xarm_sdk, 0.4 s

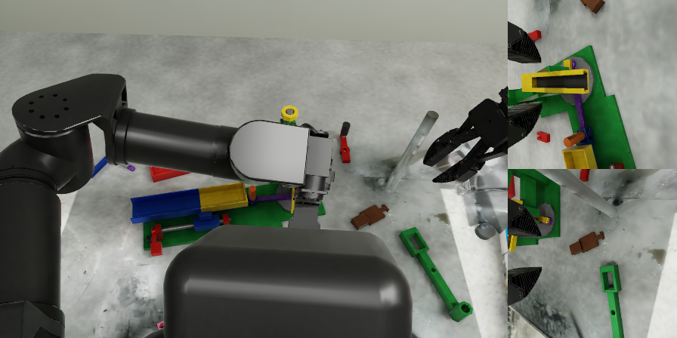R 441 -311 211, -9 49 -87, -98 -20 -1, 35. L 450 -62 151, 50 -2 -87, 8 100 2, 49. Camera -20 18 833, 59 2 -81, 4 -100 0
right.set_servo_cartesian([441.0, -311.4, 211.4, -179.2, 29.8, -77.8])
right.set_gripper_position(282)
left.set_servo_cartesian([450.5, -61.5, 150.7, 178.7, 29.7, 174.7])
left.set_gripper_position(399)

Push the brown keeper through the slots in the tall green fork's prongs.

right.set_servo_cartesian([440.9, -311.4, 211.3, -179.3, 29.8, -77.8])
right.set_gripper_position(292)
left.set_servo_cartesian([453.0, -61.2, 172.1, 179.1, 30.1, 175.0])
left.set_gripper_position(403)
